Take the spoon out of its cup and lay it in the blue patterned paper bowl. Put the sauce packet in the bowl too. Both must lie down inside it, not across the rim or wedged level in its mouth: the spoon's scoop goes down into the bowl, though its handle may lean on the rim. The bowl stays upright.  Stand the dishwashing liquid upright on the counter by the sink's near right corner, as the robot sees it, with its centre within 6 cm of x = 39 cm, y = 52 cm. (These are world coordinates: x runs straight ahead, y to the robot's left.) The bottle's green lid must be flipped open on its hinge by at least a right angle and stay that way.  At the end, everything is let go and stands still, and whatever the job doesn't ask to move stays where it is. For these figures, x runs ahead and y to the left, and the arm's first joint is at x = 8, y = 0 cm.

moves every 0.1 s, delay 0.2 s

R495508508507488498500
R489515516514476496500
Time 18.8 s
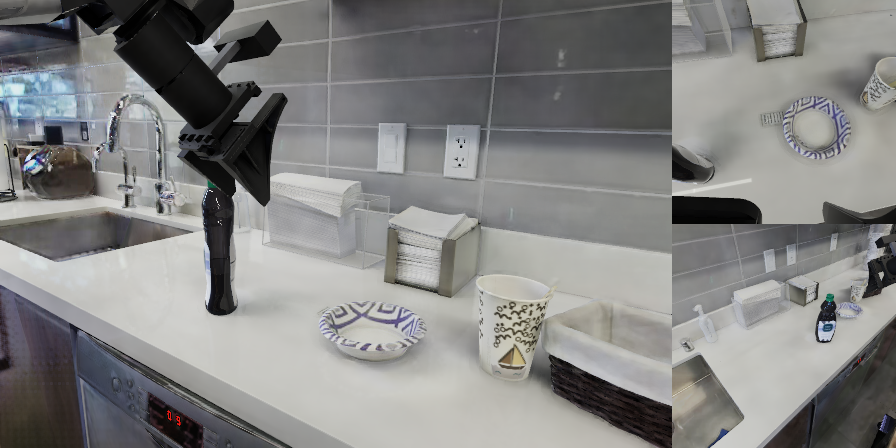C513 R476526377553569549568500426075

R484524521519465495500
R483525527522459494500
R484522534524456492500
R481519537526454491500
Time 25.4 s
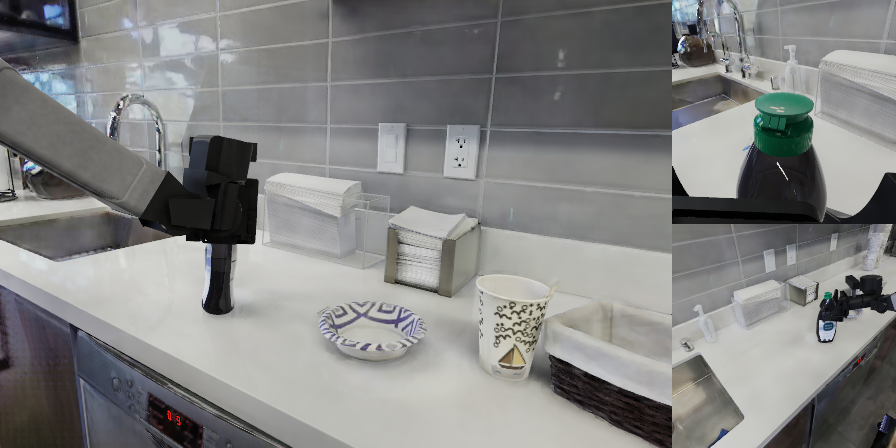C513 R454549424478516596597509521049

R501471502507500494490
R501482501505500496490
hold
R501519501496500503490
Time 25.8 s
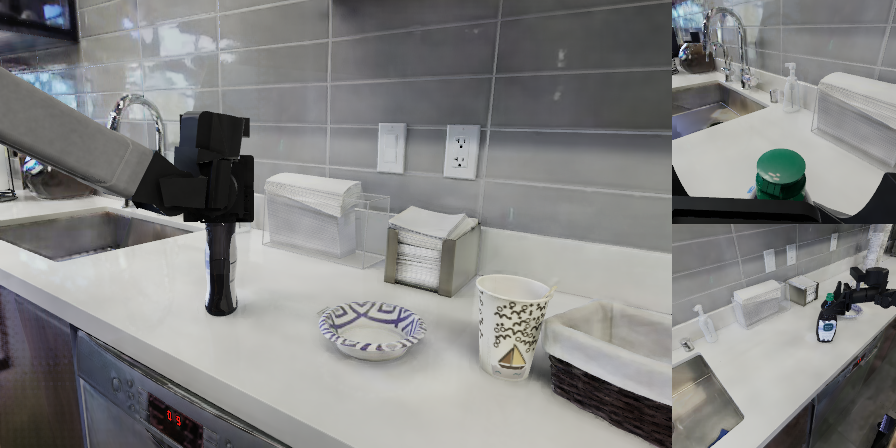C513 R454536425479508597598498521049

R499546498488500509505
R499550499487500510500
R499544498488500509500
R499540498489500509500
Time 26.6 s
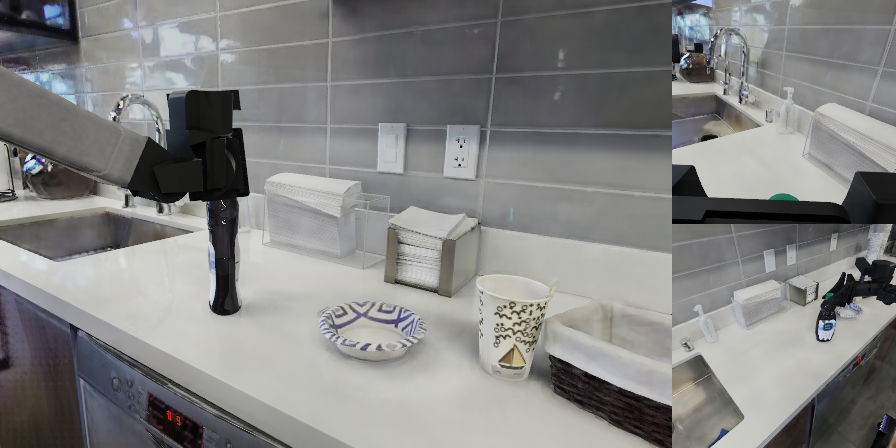C513 R455530426479502598597491522036

hold
R500502500499500500538
R500502500499500500538
R500500500500500500524
hold
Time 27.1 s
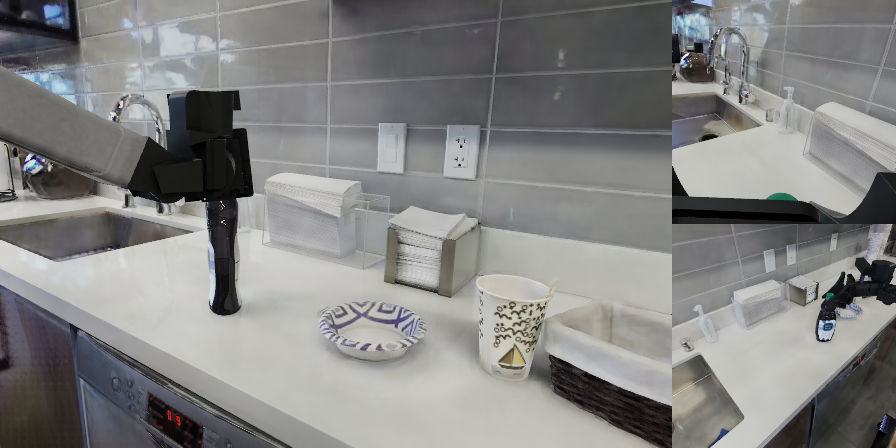C513 R455531426478503598597492522071

R500497501
R500497501
R500497500
R501513499498500501500
R501529498496500504500
R501544496493500506500
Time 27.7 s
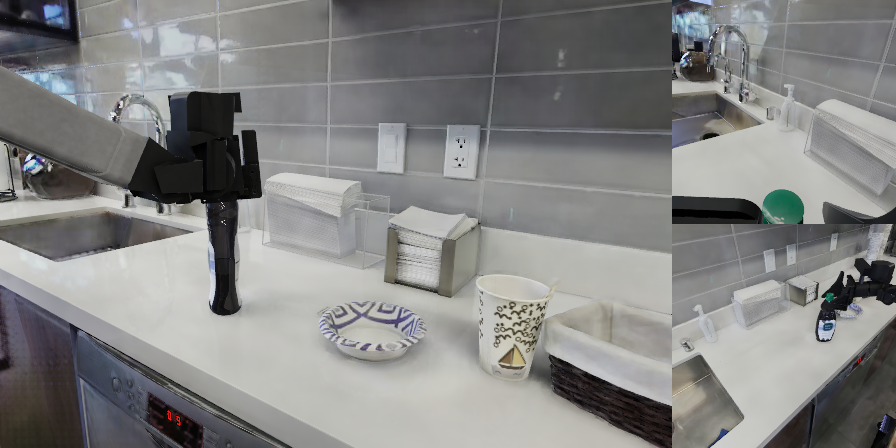C513 R455532426478504598597493522074

R502549496492500507500
R501536498496500504500
R502522500
R503505501503500497500
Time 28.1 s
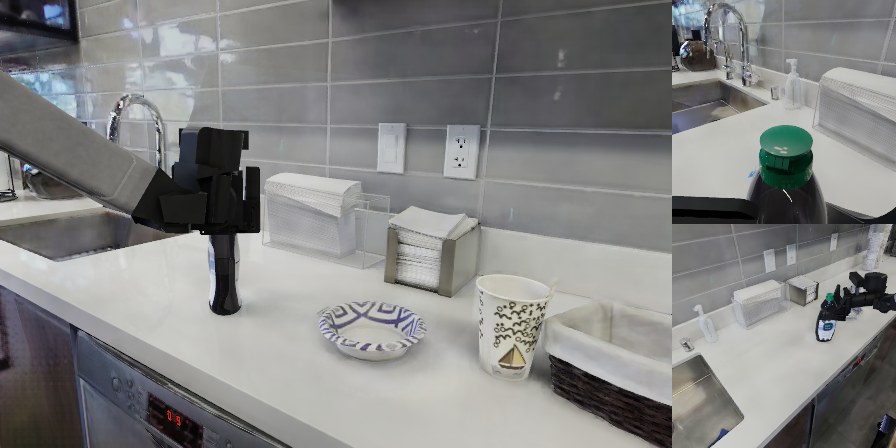C513 R454549424478513597597505522074

R504495502504500496500
R504490502505500496500
R504490502504500496500
R504491501504500497500
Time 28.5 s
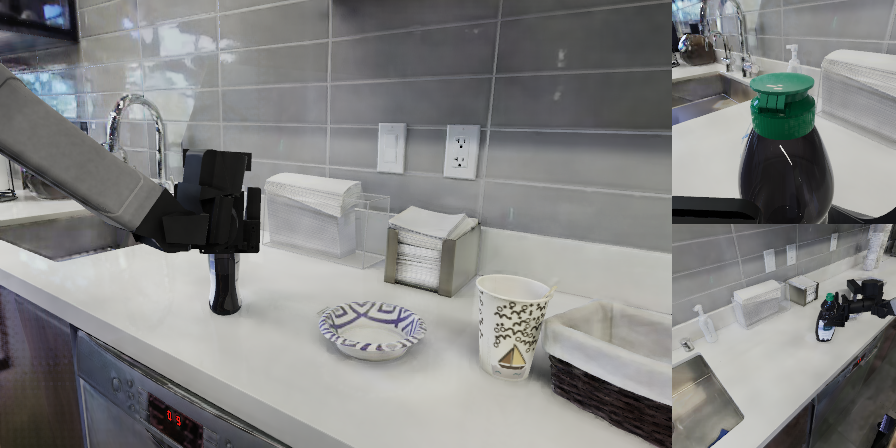C513 R453552424478513597597505522074

R503493501503500497500
R503493501503500498500
R502495500
R502496500
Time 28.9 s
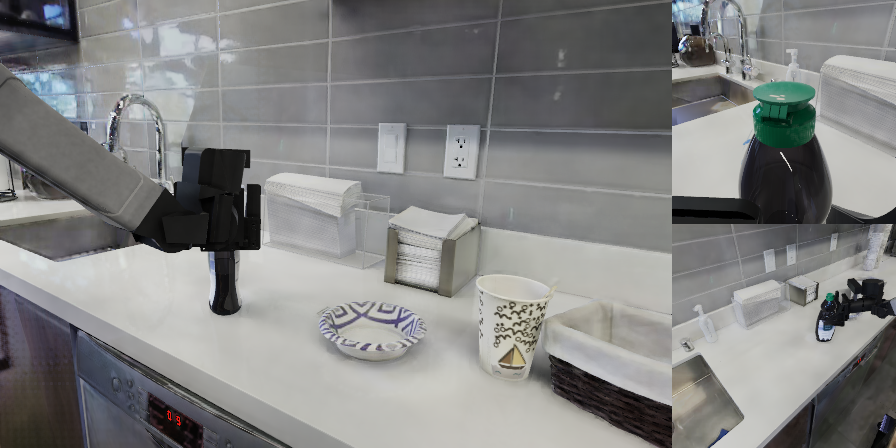C513 R454551424478512597598503522074

R501498499
hold
hold
hold
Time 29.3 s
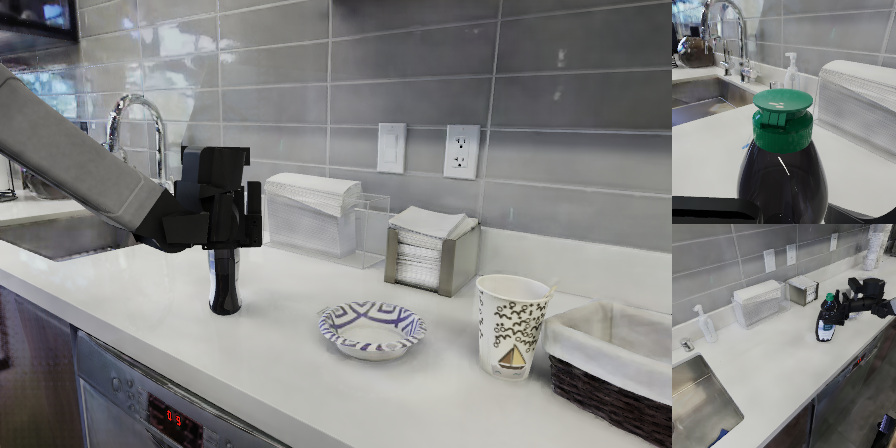C513 R455550424478511597598501522074

hold
R499500500500499500460
R499500500500499500460
R499500500500499500475
R500500500499500500485
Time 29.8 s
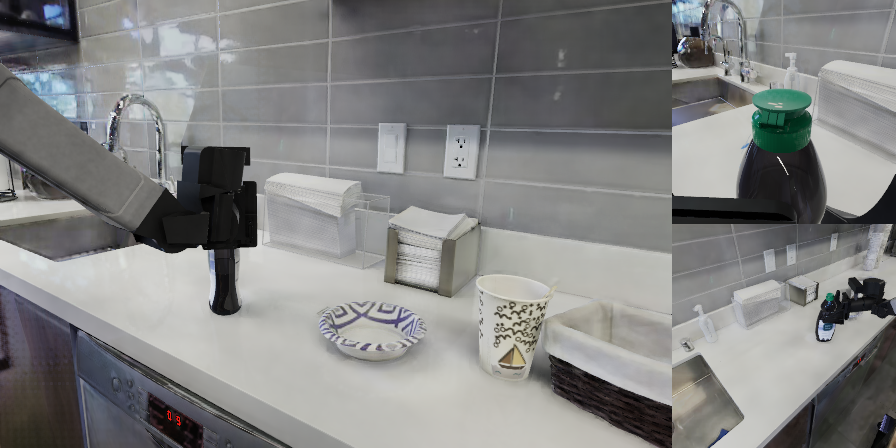C513 R455550424478510597598501522050

R500500500499500500485
R500500500499500500485
R500490500
R500480500
R500470500
R500461500
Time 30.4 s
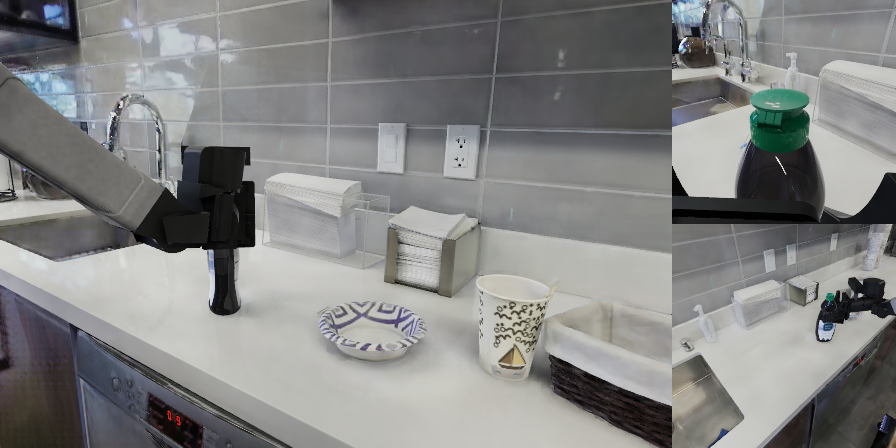C513 R455550424478512597598503522049

R499462499503500498490
R499462499505500496490
R500464500507500494490
R501464501508500494490
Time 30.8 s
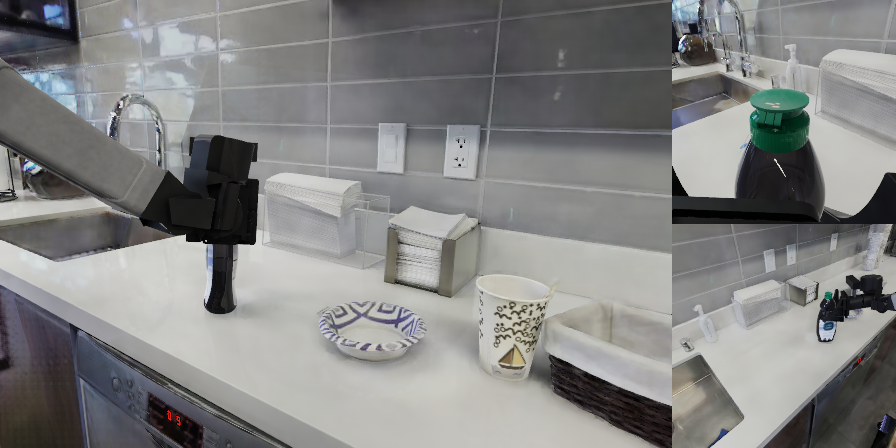C513 R454550424477516596597509522049

R502462502509500493490
R502462502509500493490
R502465502508500493490
R501473502507500495490
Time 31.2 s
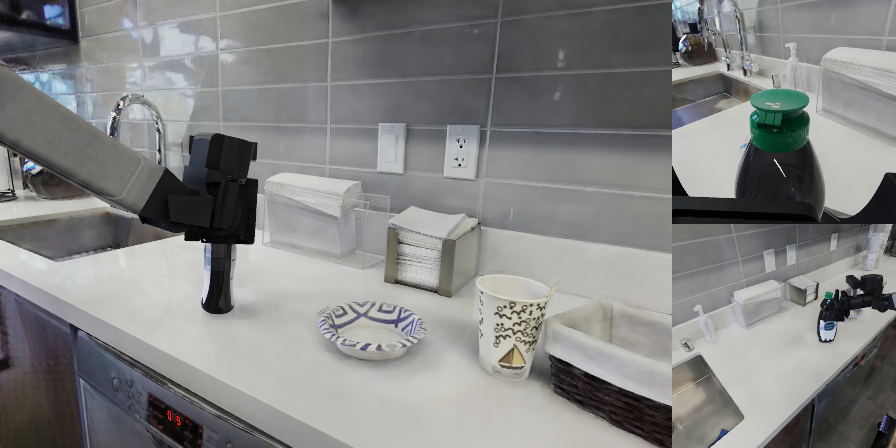C513 R454547424477516596597508522049

R501487501504500497490
hold
R500505501
R500505501
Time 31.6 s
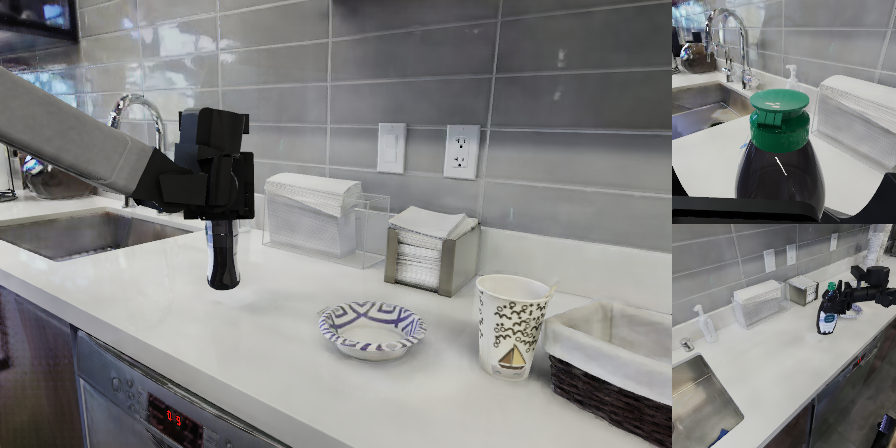C513 R455539424478511597598501522049

R500505501
R500505501
R500506501
R500507500
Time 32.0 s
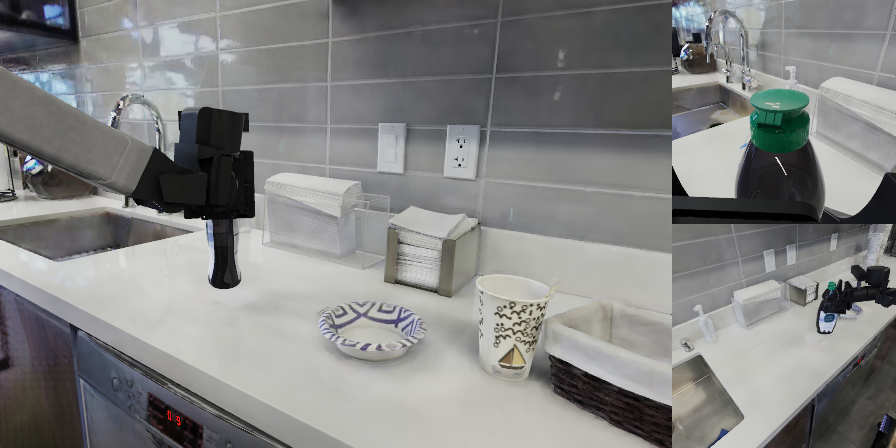C513 R455539424478510597598500522049

R500507500
R499508500
R499508500
R479508512498503501490
R459507523498507501490
R444505532498510501490
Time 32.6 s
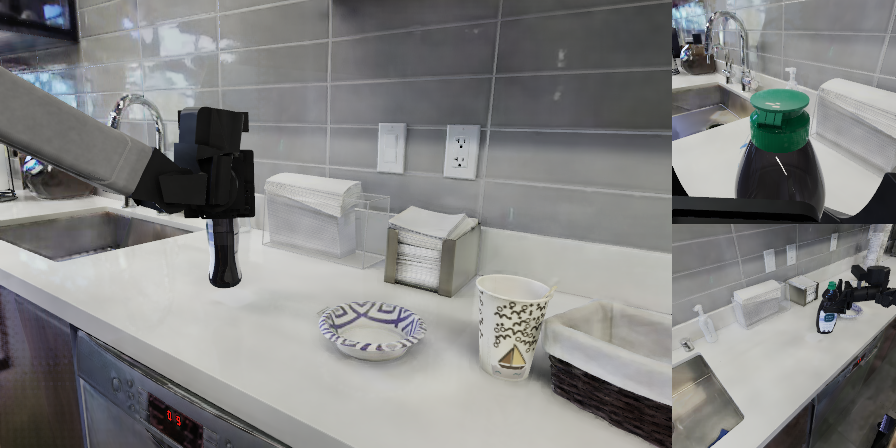C513 R454539424478510597598501522049

R437496535500512500490
R446485534503516498490
R457478533505521497490
R461477533506523497490
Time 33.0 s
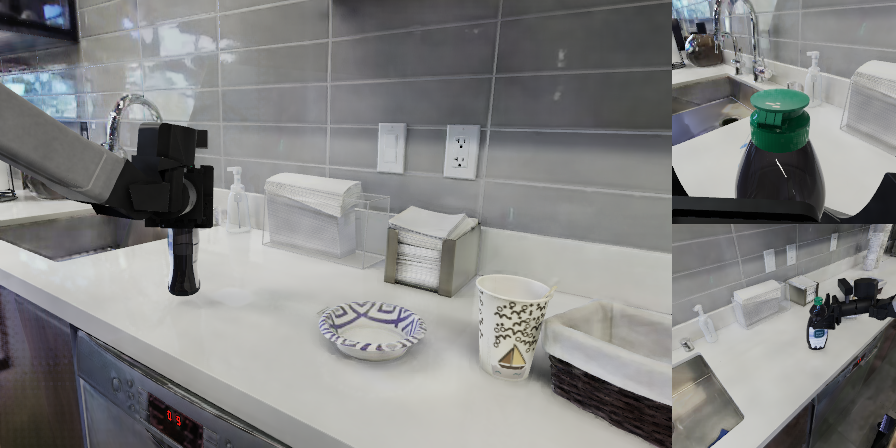C513 R430546436478516596598505521049

R461477534506523497490
R461477538506523498490
R462477542506523498490
R462478541506523499490
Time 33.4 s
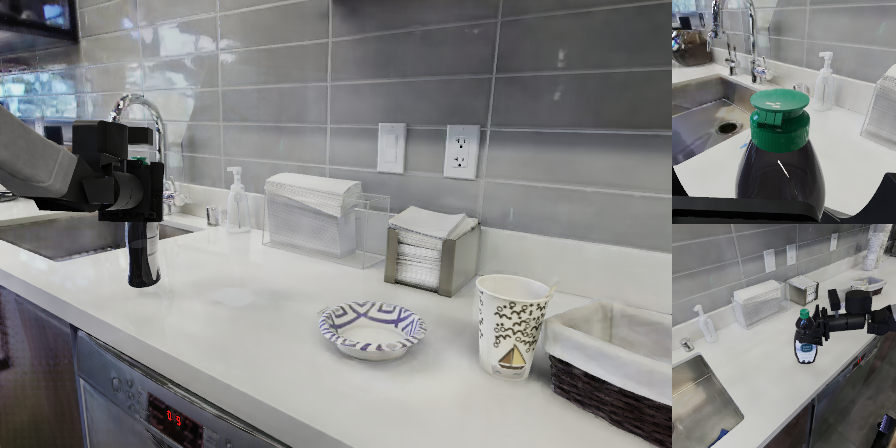C513 R410546445490517598599502510049

R461479539506523499490
R460480537505522500490
R458482536504522500490
R467493528503520500490
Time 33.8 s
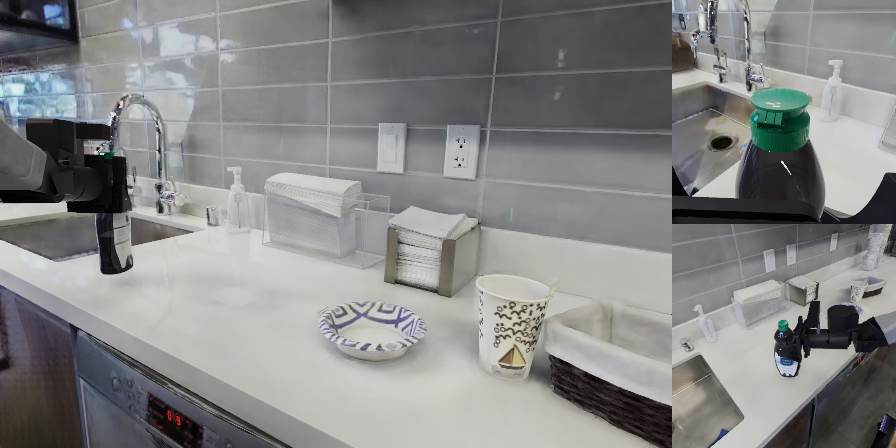C513 R391544459503514599600500497049

R476504520501518499490
R494512509499514499490
R504513504499511499490
R509506501500509499490
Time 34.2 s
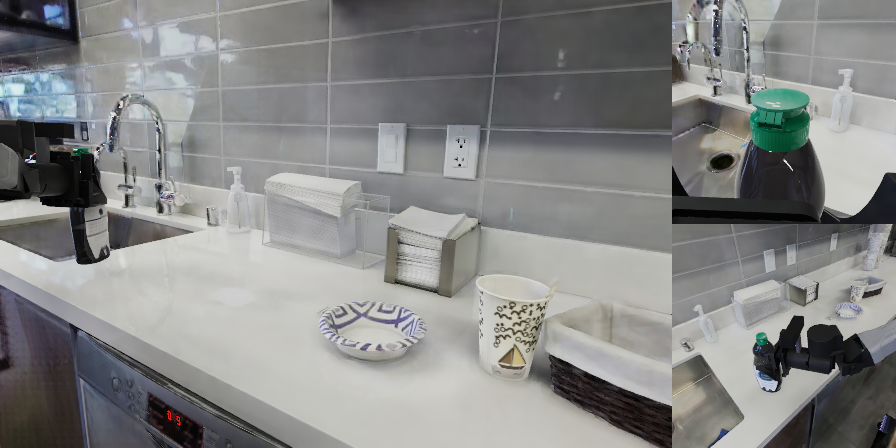C513 R377547467512512598599500487049

R509501500502508500490
R507502500503506500490
R505505500502505500490
R505506499501505500526
